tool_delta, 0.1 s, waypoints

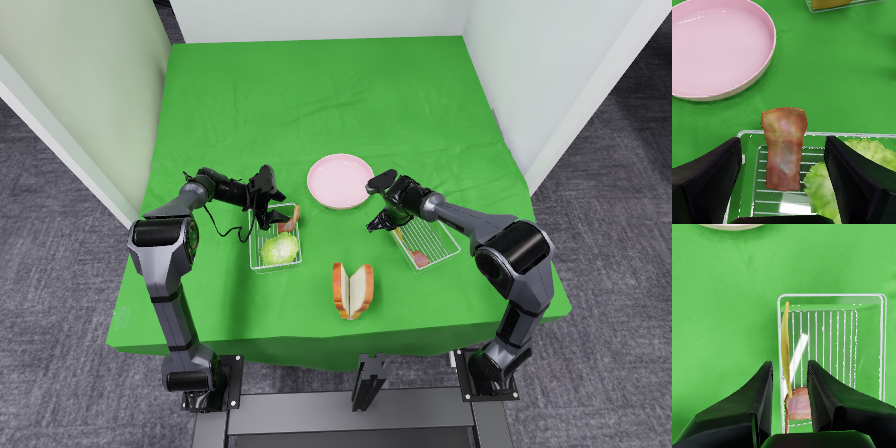R 147 824 509, 7 95 31, 89 -20 40, 25. L -149 833 557, 70 69 18, 21 4 -98, 62. Camera 933, -1 86 52, 100 1 0

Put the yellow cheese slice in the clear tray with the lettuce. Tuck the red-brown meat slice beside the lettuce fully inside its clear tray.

R499500531500499499501 L501501535499500500501
